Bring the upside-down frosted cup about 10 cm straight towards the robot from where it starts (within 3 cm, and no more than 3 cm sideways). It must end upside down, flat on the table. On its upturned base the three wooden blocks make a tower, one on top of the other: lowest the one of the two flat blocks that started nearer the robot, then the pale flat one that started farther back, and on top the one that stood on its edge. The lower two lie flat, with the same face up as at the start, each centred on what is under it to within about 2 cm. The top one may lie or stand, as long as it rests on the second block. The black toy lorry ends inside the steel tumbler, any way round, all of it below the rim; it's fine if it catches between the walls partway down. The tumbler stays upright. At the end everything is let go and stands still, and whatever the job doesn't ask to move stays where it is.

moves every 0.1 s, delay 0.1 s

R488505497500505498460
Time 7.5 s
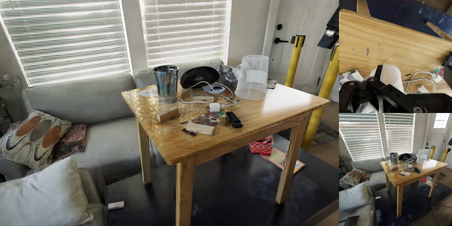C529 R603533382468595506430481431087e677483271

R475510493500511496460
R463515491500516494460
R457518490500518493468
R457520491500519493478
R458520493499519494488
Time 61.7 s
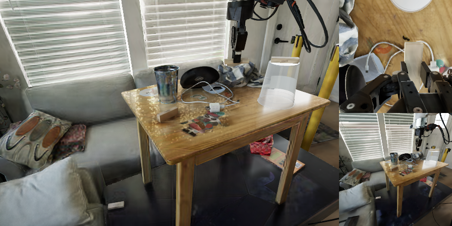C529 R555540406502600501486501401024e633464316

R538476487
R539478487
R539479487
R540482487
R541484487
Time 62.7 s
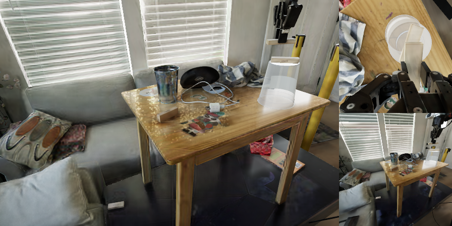C529 R584527400501600500486500401024e647464299

R509519497
R506518500
R505515502
R503510503
R502508504
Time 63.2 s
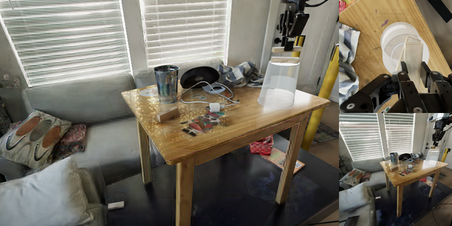C529 R587533397501600498486498401024e649465297

R500508504503499501490
R500509505503499501490
R500510505
R500508505
R500505505
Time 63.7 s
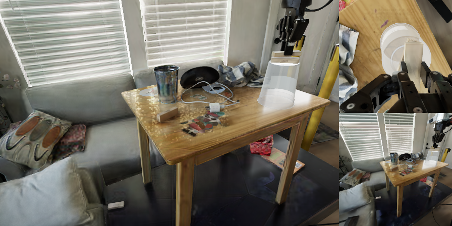C529 R588536397501600498487498401024e650465296

R500502505
R500500505
R500500505
R500500504
R500500502
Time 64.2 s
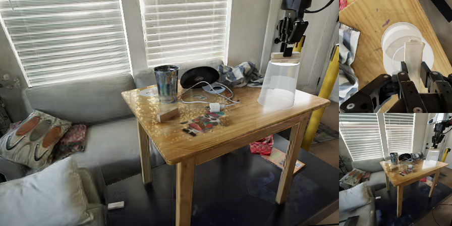C529 R588537398500600499487499401024e650465296

hold
hold
hold
hold
hold
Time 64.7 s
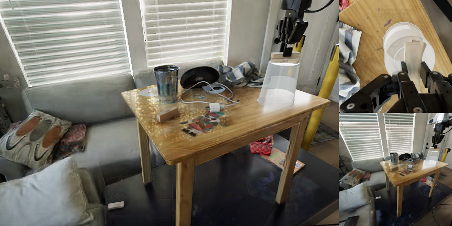C529 R588537398500600500487500401024e649465295

hold
R500500500499501500518
R500500500499501500518
R500500500499501500518
R499500500499500500510
R499493500
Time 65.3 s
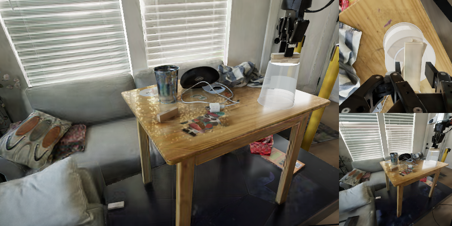C529 R588537399500600500487500401041e649465295

R499487500
R490479498
R481472495
R468477492
R457485490
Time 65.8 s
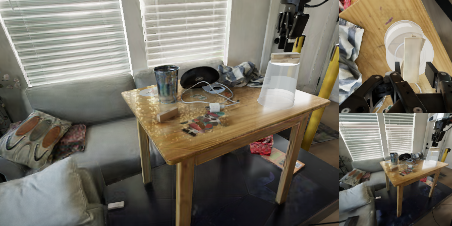C529 R586532399500600502488502401041e649465296

R451496490497497500500
R449503490497492500500
R448507491496489500500
R448508493497487500500
R447509495497486501500
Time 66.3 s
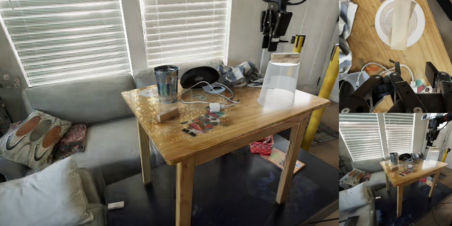C529 R571532395501600502496502400041e645464300

R447510495498485501500
R447511495498484501500
R447511495498484501500
R448512494498483501500
R448512495498484501500
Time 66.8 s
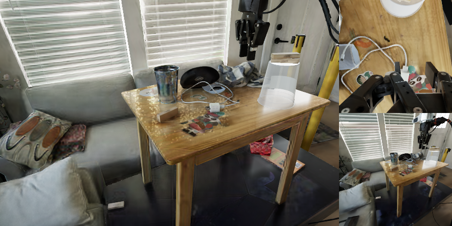C529 R554536392501600502515502401041e639463307

R449513495498484501500
R448514495498484501500
R449515495498483501500
R449515495498483501500
R449516495498483500500
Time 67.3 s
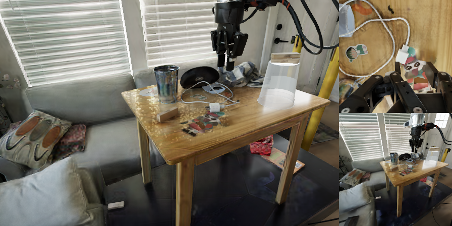C529 R538542389501600501535501406041e632464314

R449516496499484500500
R449517496499484500500
R449517497500483500500
R450518497500483500500
R450519497500483500500
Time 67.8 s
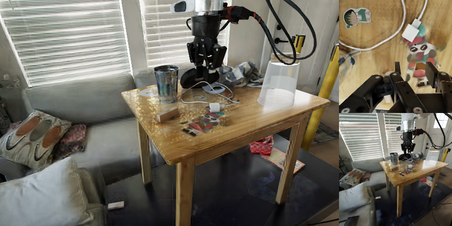C529 R522549386500600500553500415041e623466322

R450519497500488499500
R450520497500493499500
R462514499500496499500
R464514500
R467513500
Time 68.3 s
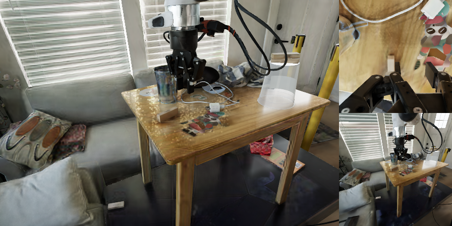C529 R508556384500600499564499423041e613470329

R468512499
R474509498
R476509498
R479509499
R480508499
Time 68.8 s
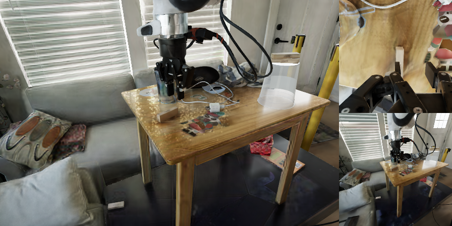C529 R501560383500600499565499424041e608473332

R482508499
R483508499
R483508499
R483508499
R484507498
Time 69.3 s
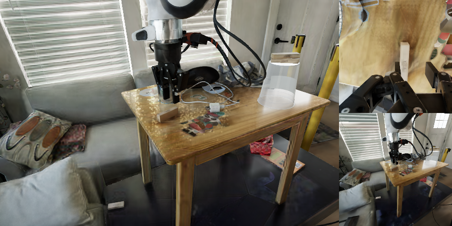C529 R498562383500600499565499424041e605475334

R487505499
R489503499
R491501500
R491501500
R492501499
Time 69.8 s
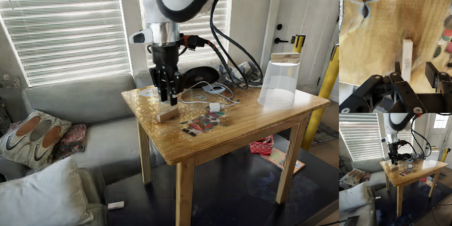C529 R496564383500600499564499424041e603476334

R493501499
R495502499
R498501501
hold
R502499502
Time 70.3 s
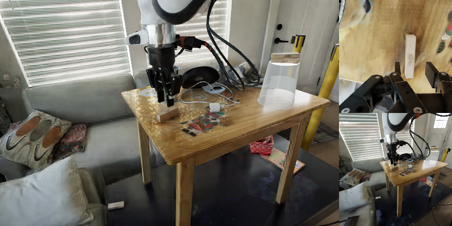C529 R493564382500600500564500423041e602477335

R503499501
R502499499
R502499498
R502499498
R502499499
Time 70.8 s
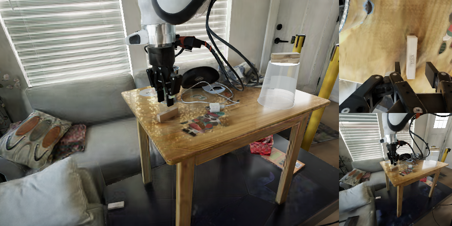C529 R493564383500600500563500423041e602477335

R503499499
R503499499
R502499499
R502499499
R502499499
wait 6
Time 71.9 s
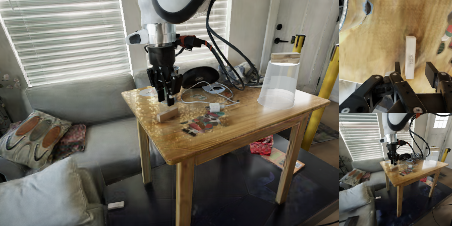C529 R494564383501600500563499423041e602477335

hold
R501509499
R502516499
R502518500
R499519501
R496518502
R495516502
R494515503
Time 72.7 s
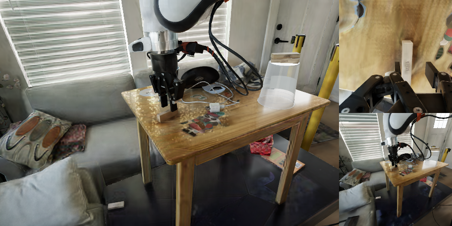C529 R496569382503600499563498423041e602477335

R493515503
R493515503
R492516503
R492513503
R492510504
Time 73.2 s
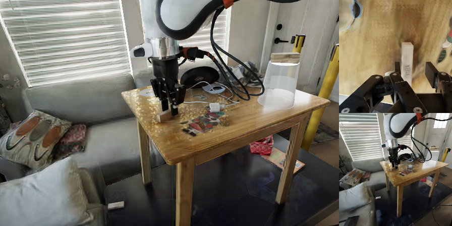C529 R496572382502600499563498423041e602477335

R492508504
R492506504
R492506503
R492506503
R494506503
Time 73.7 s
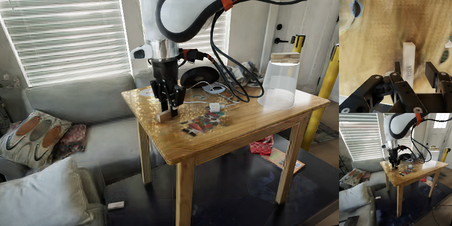C529 R496573382502600499563498423041e601478335

R496504502
R498502502
hold
hold
hold
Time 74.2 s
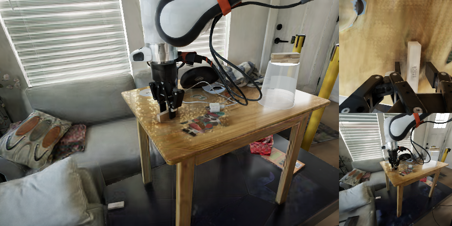C529 R494575383501600500564499423041e601478336

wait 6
R500499500500500500460
R500499499500500500460
R501499499500500500462
R501499499500500500471
R501493499500500500481
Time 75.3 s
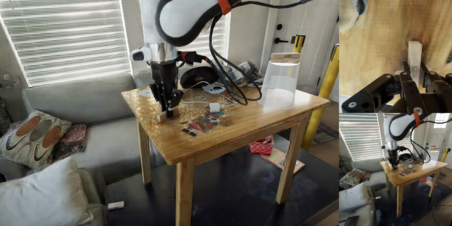C529 R494575383500600500564500423018e601478336

R501487499500500500486
R509476501500500500486
R518467501500500500486
R530463502
R539463504
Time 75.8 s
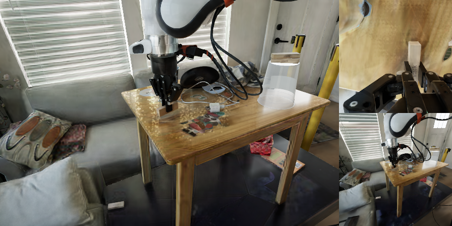C529 R495568384499600502563502423014e603477334

R546467503
R550472501497500499490
R552475500496499499490
R552476499496499499490
R551477498497499500490
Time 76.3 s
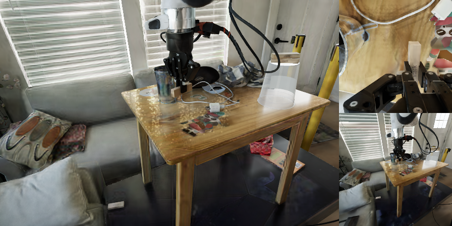C529 R508555388500600503563502422014e612471329

R551478498497499500490
R551479497497499500490
R552479497497499500490
R551480497497499500490
R551481497497499501490
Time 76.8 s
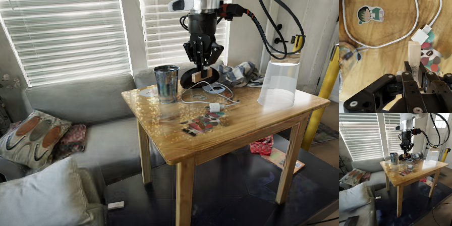C529 R524546391501600503563502422014e623466322

R550481497497499501490
R550482498496499501490
R550482498496499501490
R550483498497499501490
R549484498497499501490
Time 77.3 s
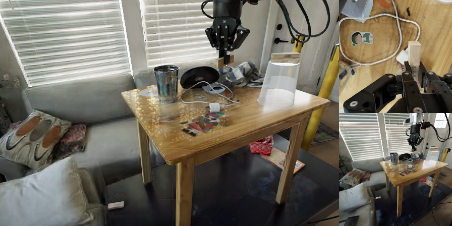C529 R539538393501600503563501422014e632464316

R549485497497499501490
R548486497497499501490
R548486498497499501490
R548488498497499501490
R549488499497498501490
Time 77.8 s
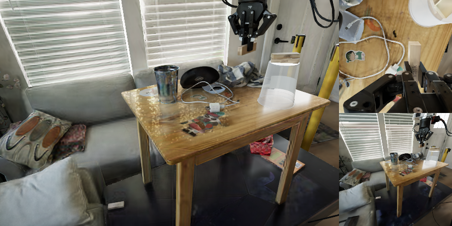C529 R558530396501600502562501422014e641463308

R549490500497498501490
R550491500
R549495501
R546499501
R537502499
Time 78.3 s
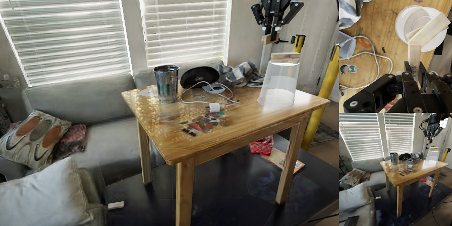C529 R575525398500600501563501422014e648464303

R530509498
R523514497
R519516497
R516516498
R513514500
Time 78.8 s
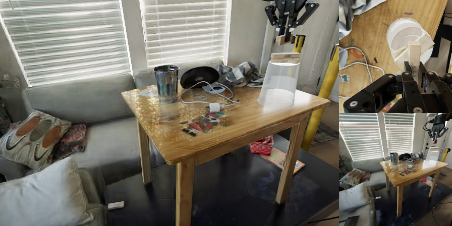C529 R584526399501600500563499422014e651465300

R510511501
R507511500
R504511500
R503512500
R503513500
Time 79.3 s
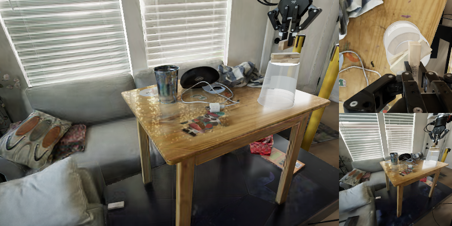C529 R587530398501600499563498422014e652465299

R503511501
R503508501
R503505501
R503504501
R503503501
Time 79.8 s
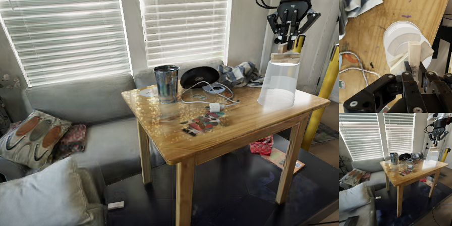C529 R587532398501600499563498422014e652465299

R503503500
R501502499
hold
hold
hold
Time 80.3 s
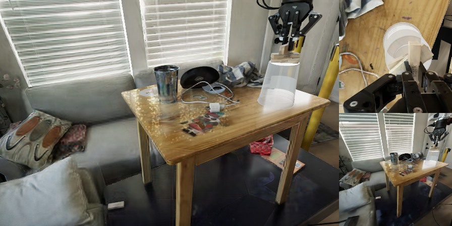C529 R588533399500600500564500423014e652465297

hold
hold
hold
hold
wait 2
R499500500500501500540
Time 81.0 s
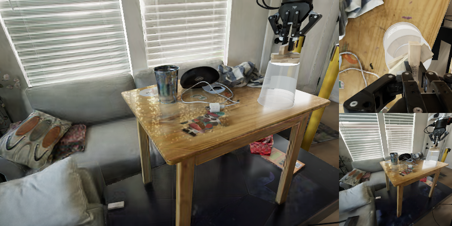C529 R588533398501600500564500423014e652465297

R499500500500501500540
R499500500500501500540
R499500500500501501540
R499488500500501501540
R499476500500501500540
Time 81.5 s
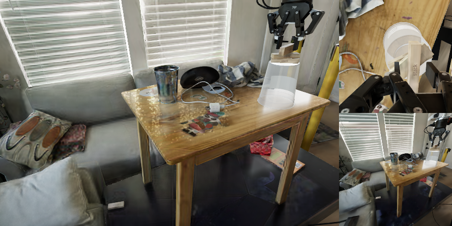C529 R588533398500600500564500423047e652465297

R501466501500500500535
R504460501499500500526
R509459503498500499517
R512461506498500499507
R511472506
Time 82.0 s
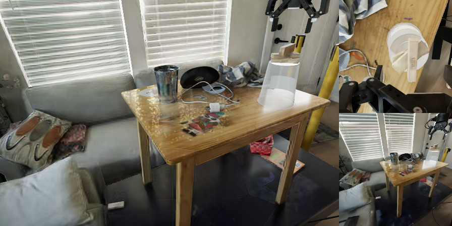C529 R588524399499600502563502423088e652465297

R508483505
R505493503497499498500
R504497502497499498500
R504498501497499498500
R503498502
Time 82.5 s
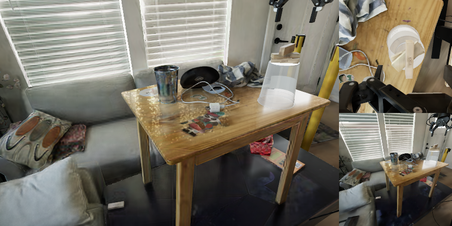C529 R590517400499600501563502422087e652465298

R502498502
hold
hold
hold
hold
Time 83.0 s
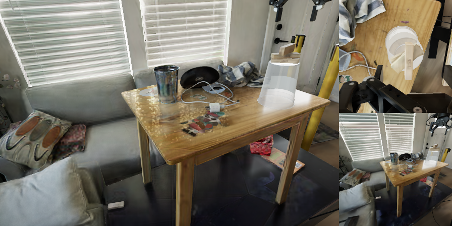C529 R591517401500600500563500423087e651465300

hold
hold
hold
hold
hold
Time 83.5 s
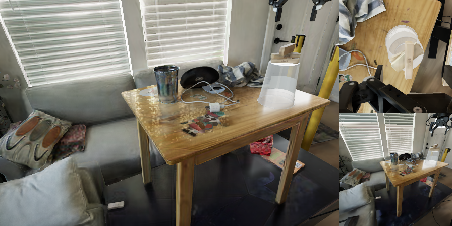C529 R590517401500600499564500423087e651465300

hold
hold
hold
hold
hold
